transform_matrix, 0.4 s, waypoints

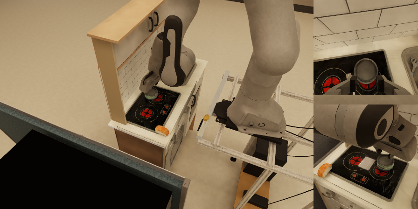R 426 -31 145, 23 -3 -97, -17 -98 -1, 34. Camera 96 663 825, 28 -63 -73, -91 -41 0
matrix: 0.958 -0.172 0.229 0.426 -0.170 -0.985 -0.029 -0.031 0.231 -0.011 -0.973 0.145; gripper: 0.034

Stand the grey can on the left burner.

matrix: 0.975 0.016 0.220 0.440 0.014 -1.000 0.010 -0.031 0.220 -0.006 -0.975 0.092; gripper: 0.078
